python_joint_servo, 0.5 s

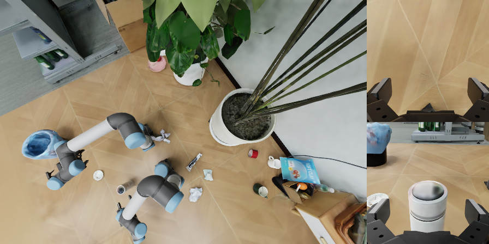R joints -339 -88 120 -72 -156 143, -343 -240 247, -4 97 -25, 100 5 0, 85. L joints 0 -94 96 -77 -119 29, -408 192 348, 22 49 -85, 36 76 53, 85. Camera 222 -190 1437, 12 19 -97, 85 -53 0
right.servo_j([-5.912, -1.537, 2.103, -1.258, -2.731, 2.490])
right.gripper.move(0.085)
left.servo_j([-0.007, -1.635, 1.669, -1.352, -2.075, 0.504])
left.gripper.move(0.085)

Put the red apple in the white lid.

left.servo_j([-0.414, -1.777, 1.858, -1.564, -2.074, 0.458])
